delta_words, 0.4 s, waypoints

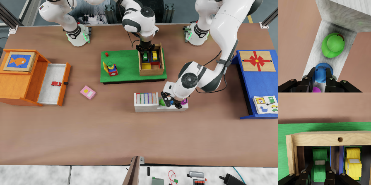R 32 891 607, 0 100 -1, 100 0 5, 26. L 212 902 237, 0 100 0, -36 0 93, 24. Camera 1049, -1 95 32, 100 1 0

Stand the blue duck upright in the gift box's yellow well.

R right 1 down 4 tipaway 0 close 26 L right 0 tipaway 0 close 24
